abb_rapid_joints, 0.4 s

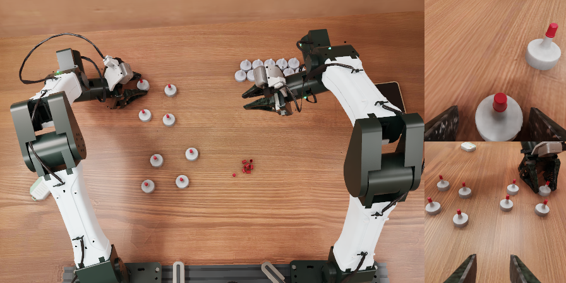R joints 7 122 92 -60 -64 -91, 387 -59 143, -8 90 -42, 99 10 3, 27. L joints 14 147 100 -31 63 76, 505 228 12, 32 -83 -46, -93 -36 0, 55. Camera 27 9 911, 32 2 -95, -1 -100 -3
T_ROB_R: MoveAbsJ [6.6,122.4,92.5,-59.8,-63.8,-90.8], vmax, fine, tool0;
T_ROB_R: g_MoveTo 27.3;
T_ROB_L: MoveAbsJ [14.4,146.8,99.7,-31.4,62.8,76.0], vmax, fine, tool0;
T_ROB_L: g_MoveTo 55.3;

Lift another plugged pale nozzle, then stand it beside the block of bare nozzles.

T_ROB_R: MoveAbsJ [6.5,123.9,91.3,-60.0,-64.2,-90.7], vmax, fine, tool0;
T_ROB_R: g_MoveTo 26.3;
T_ROB_L: MoveAbsJ [13.8,146.8,98.5,-30.4,63.1,74.3], vmax, fine, tool0;
T_ROB_L: g_MoveTo 20.2;
